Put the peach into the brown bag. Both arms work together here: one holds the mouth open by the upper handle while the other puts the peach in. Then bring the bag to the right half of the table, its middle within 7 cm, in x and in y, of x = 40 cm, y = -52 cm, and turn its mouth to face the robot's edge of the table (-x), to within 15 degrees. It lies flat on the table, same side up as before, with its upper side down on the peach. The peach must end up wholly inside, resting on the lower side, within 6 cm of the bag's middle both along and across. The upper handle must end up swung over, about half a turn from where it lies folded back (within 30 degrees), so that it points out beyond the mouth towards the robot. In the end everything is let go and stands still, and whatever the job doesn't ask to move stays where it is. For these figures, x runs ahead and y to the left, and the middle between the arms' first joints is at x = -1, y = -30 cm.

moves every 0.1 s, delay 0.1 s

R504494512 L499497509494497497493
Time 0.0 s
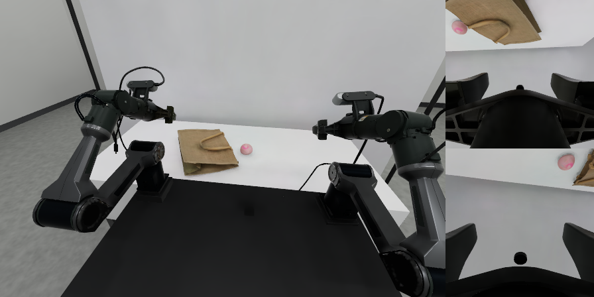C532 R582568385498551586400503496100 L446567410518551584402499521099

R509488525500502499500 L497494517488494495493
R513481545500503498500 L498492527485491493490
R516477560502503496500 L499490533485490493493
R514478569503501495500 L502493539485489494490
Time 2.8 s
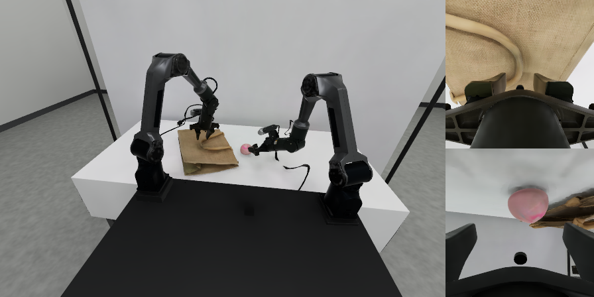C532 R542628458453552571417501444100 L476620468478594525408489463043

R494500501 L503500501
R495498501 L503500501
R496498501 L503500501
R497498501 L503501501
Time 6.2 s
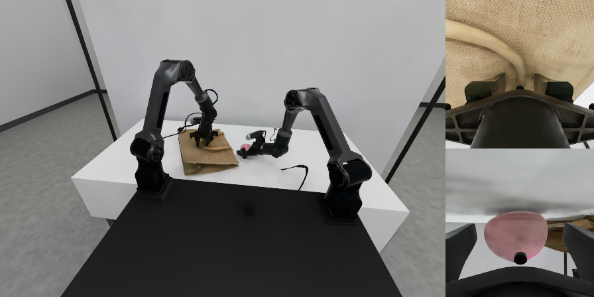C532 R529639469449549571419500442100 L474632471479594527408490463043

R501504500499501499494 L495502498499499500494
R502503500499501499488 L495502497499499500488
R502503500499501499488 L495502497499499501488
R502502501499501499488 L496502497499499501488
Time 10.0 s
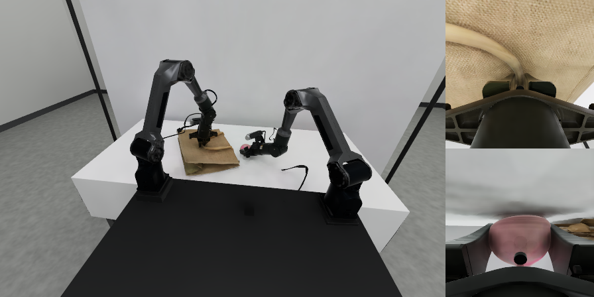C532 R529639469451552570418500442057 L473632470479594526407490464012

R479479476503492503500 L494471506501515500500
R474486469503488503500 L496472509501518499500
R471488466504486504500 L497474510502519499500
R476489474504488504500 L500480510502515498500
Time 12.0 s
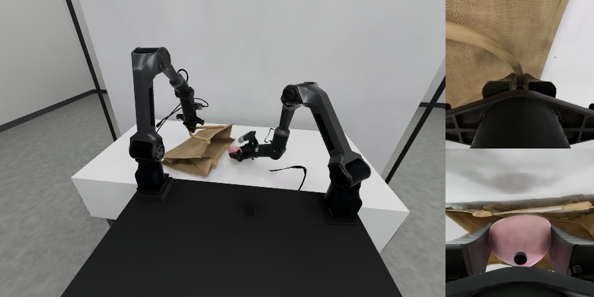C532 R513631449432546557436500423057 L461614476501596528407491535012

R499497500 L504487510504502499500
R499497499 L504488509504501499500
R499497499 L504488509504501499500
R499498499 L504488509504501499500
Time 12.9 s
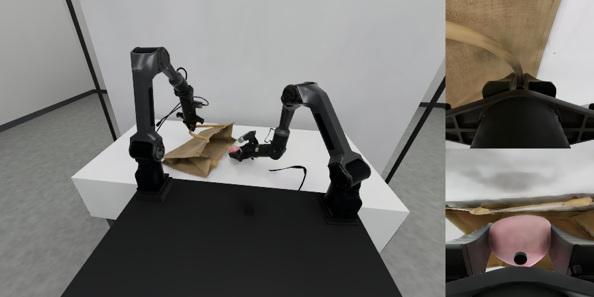C532 R513631449431545557436500423057 L461613477502596529407491537012

R500498500 L503492506503500499500
R500498500 L503492506503500499500
R499498500 L503492507503500499500
R499498500 L503492507503500499500
R499498499 L503492506503500499500
R499498499 L503492506503500499500
L503492507503500499500
L503492506503500499500
L503492506503500499500
L503492506503500499500
L503492506503500499500
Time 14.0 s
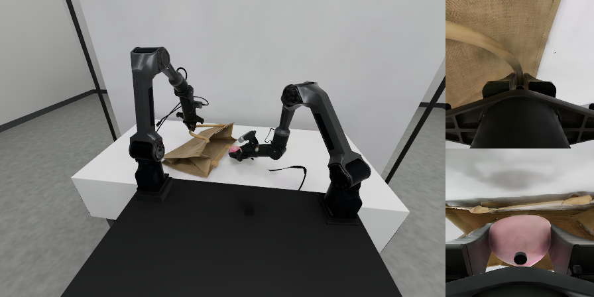C532 R513631449431545557436500423057 L462613477502596529407491537012

L503492506503500499500
L503493506
L503494506
L503496504
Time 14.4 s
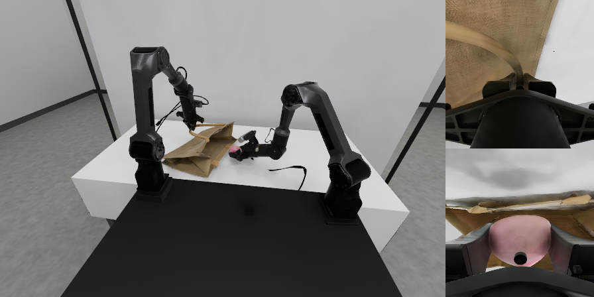C532 R513630449431545557436500423057 L462612478503595530407491536012

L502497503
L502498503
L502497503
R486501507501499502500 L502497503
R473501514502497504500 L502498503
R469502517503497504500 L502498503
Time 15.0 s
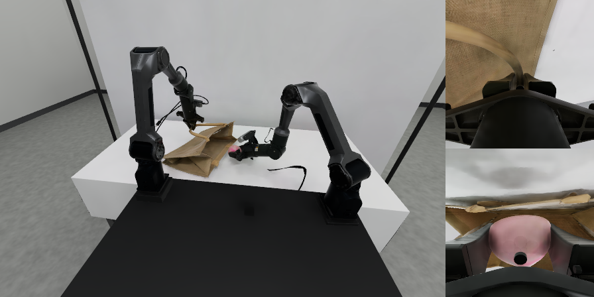C532 R511630450430543557437500422054 L462611478503595531407491536012

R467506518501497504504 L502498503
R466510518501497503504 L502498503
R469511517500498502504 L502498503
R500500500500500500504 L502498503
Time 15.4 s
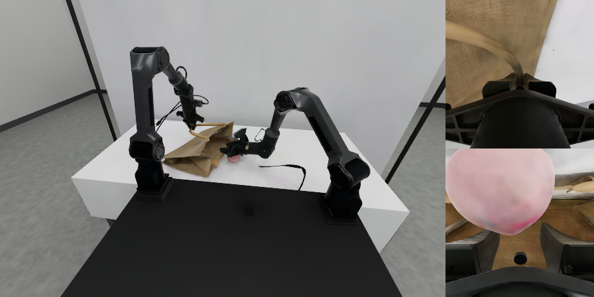C532 R500629456425535556440501420045 L462611478503595531407491536012

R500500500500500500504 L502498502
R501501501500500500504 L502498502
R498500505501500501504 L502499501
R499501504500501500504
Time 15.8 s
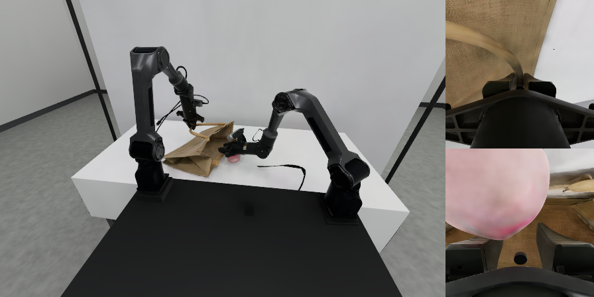C532 R498629456424535555441501419036 L462611479503595531407491536012

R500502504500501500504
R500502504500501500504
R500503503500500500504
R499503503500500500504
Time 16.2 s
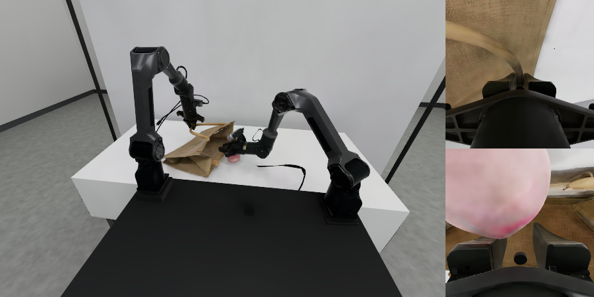C532 R498628456424535555441501419026 L462611479503595531407491537012

R500502504500501500504
R500502504500501500504
R500503504500501500504
R500503503500501500504
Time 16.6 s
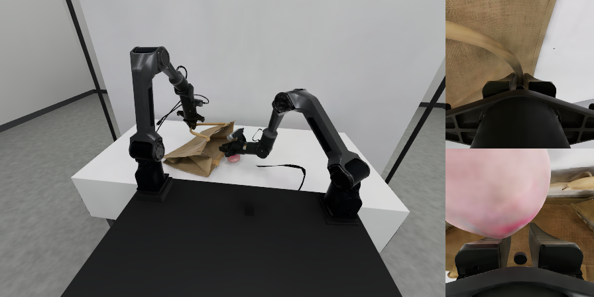C532 R498628456424534555442501419019 L462611479503595531407491536012

R500503503500501500504
R500503503500501500504
R500503503499501500504
R500503503499501500504
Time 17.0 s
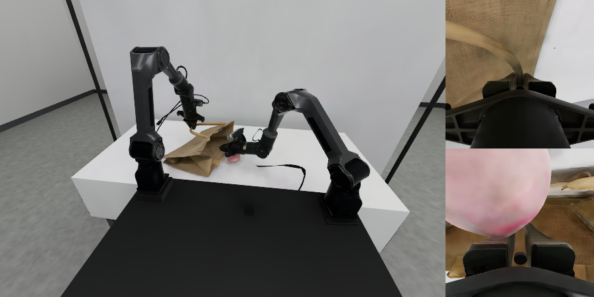C532 R498628456424534555442501419010 L462611479503595532407491536012

R500503503499501500504
R500503503499501500504
R500503503499501500504
R500503503499501500504
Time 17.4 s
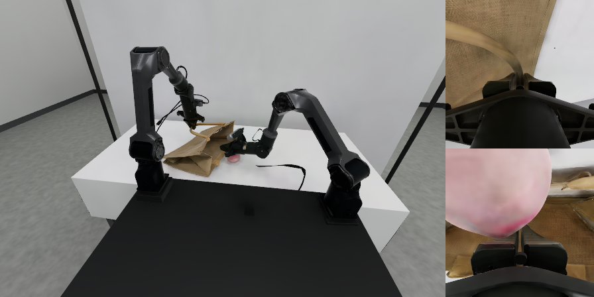C532 R498628456424534555442501419001 L462611479503595532407491536012

R500504502499501500504
R501504501
R501504501
R501503501
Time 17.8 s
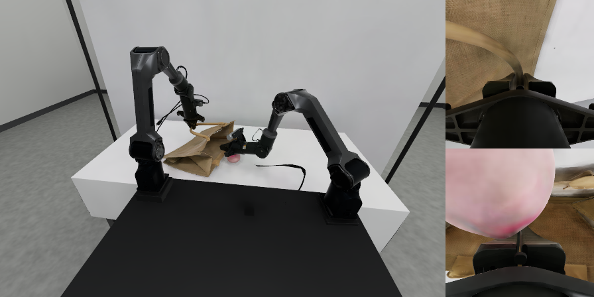C532 R498628457424534556441501419000 L462611479503595532407491536012

R501503501
R501503500
R501503501
R501503500
R501503500
R501503500
R512497493500500499540
R524492486500500499540
R522491487500500500530
R525487487500501500540
R528486484500501499537
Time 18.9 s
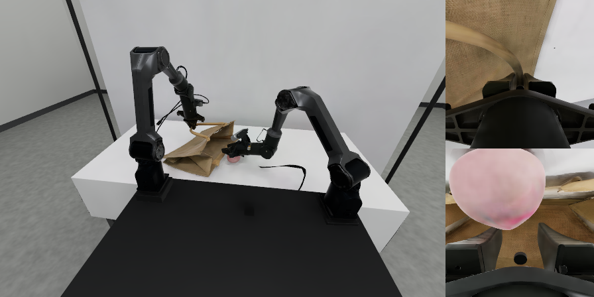C532 R503628453425536556440500420048 L462611479503595532407491536012

R522489487500501498521
R522496487498503496515
R521501487496504495512
R523504487495505493506
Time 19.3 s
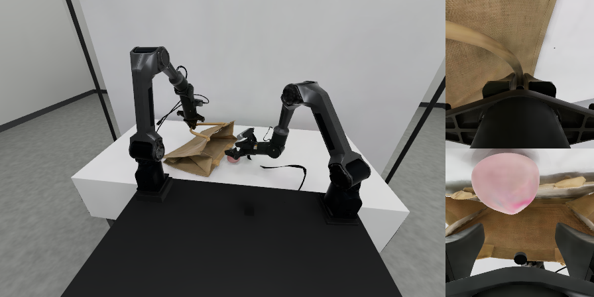C532 R511626448428540556438499421087 L462611479503595532407491536012

R518504493497505495500
R516504494497505495511
R515503494497504495511
R515503493497503495506
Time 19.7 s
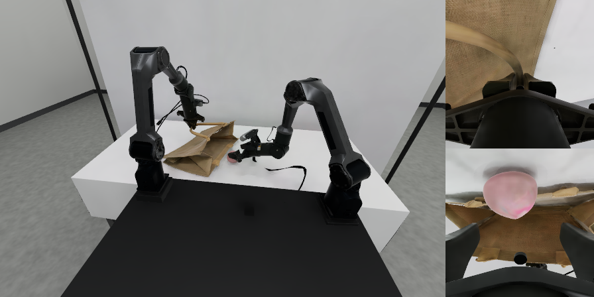C532 R515627446432545558435499424095 L462611479503595532407491536012

R513503494497503496500
R512503494497503496500
R512503495498503496500
R512503495498503496500
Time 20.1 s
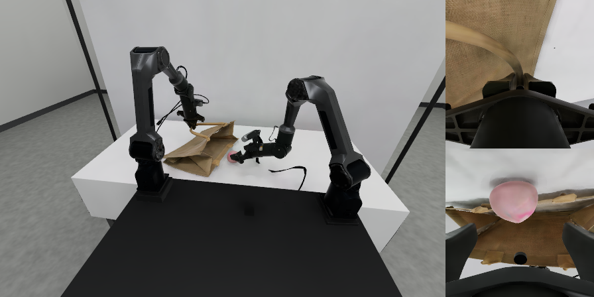C532 R518628444436550558433499426098 L462611479503595532407491536012

R511503495498502496500
R508501496498502497500
R506500497
R504500497
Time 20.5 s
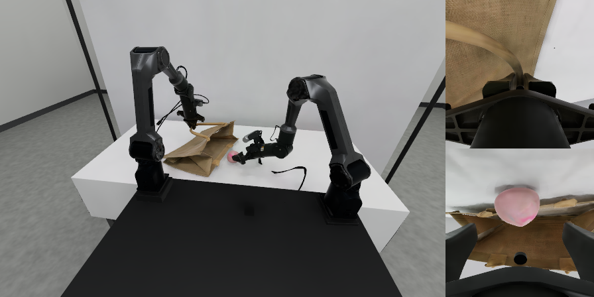C532 R520629443438552559431499428098 L462611479503595532407491536012

R503500497
R503500497
R503500497
R503500497
R502499497
R502500497
R503500497
R503500497
R502500497
R502499497
R495510502
R489518506
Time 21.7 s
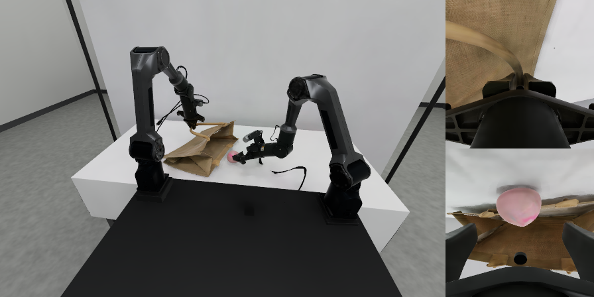C532 R520629444439553559430499429098 L462611479503595532407491536012

R486522509
R486519509
R488515509
R490512508
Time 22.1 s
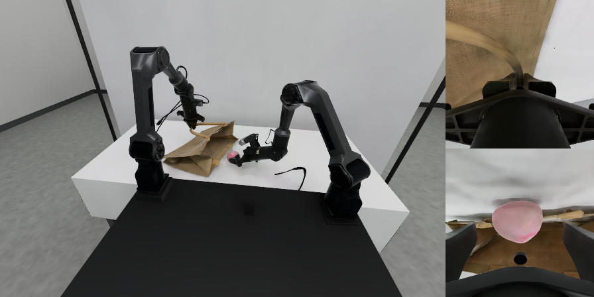C532 R516635447439553559430499429098 L462611479503595532407491536012

R494509505
R495508504
R495507504
R495507504
